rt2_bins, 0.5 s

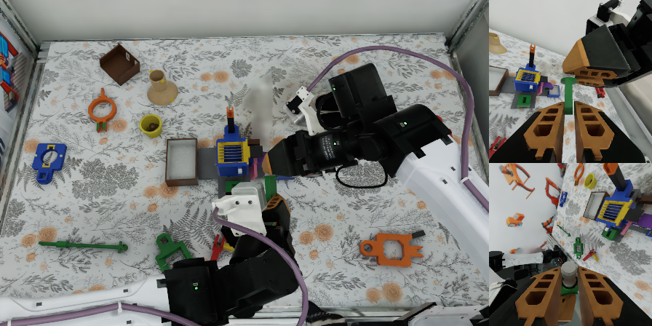R 267 -46 256, 0 81 -59, 31 -56 -77, 18. L 214 -44 235, 89 -31 -35, -13 -89 45, 8. Camera 5 -2 845, 42 0 -91, -1 -100 -1

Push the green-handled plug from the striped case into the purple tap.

0 127 129 128 127 128 128 173 128 128 128 128 128 128 255
